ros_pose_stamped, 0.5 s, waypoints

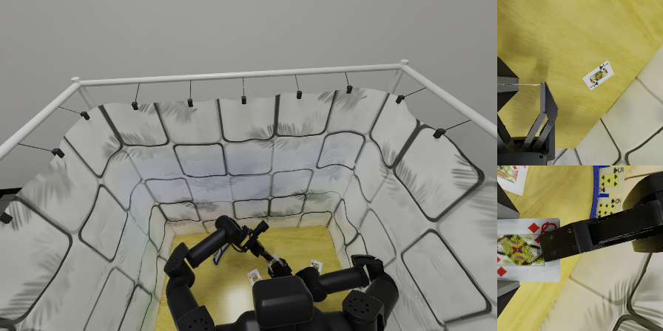R 330 -63 139, 79 23 -57, 44 -86 26, 62. L 356 -34 177, -32 -65 -69, -79 -22 57, 1. Camera -64 75 1297, 70 -4 -72, -9 -100 -3
right_pose: {position: {x: 0.3301, y: -0.0630, z: 0.1391}, orientation: {x: 0.847, y: 0.262, z: 0.462, w: 0.008}}
right_gripper: {position: 0.0624}
left_pose: {position: {x: 0.3562, y: -0.0336, z: 0.1766}, orientation: {x: 0.781, y: -0.483, z: 0.041, w: 0.393}}
left_gripper: {position: 0.0014}

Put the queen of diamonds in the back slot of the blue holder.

right_pose: {position: {x: 0.3301, y: -0.0629, z: 0.1392}, orientation: {x: 0.847, y: 0.262, z: 0.462, w: 0.008}}
right_gripper: {position: 0.0745}
left_pose: {position: {x: 0.3560, y: -0.0338, z: 0.1775}, orientation: {x: 0.781, y: -0.483, z: 0.041, w: 0.393}}
left_gripper: {position: 0.0000}
